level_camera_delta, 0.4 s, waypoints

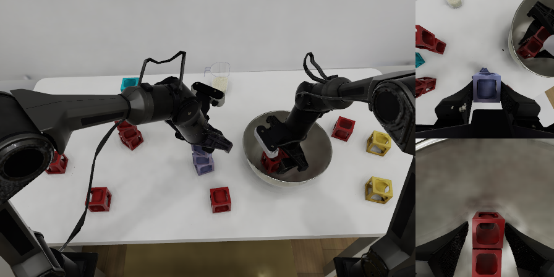R 163 664 417, -24 97 -9, -34 0 94, 68. L -19 573 409, 18 94 28, 85 -1 -52, 44. Camera 695, -1 81 59, 100 2 0

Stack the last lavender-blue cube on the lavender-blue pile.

R500505500500500500501 L497506503501499500475
